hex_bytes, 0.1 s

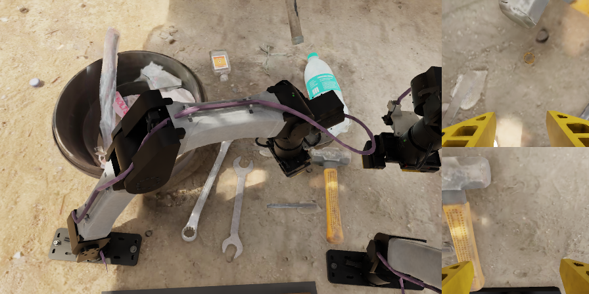R 355 604 282, 0 100 7, 100 1 -8, 68. L 154 660 323, 18 98 11, 44 2 -90, 39. Camera 734, 0 88 48, 100 1 0

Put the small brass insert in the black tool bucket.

80080080080080080047180D7FE8237FF80B817957
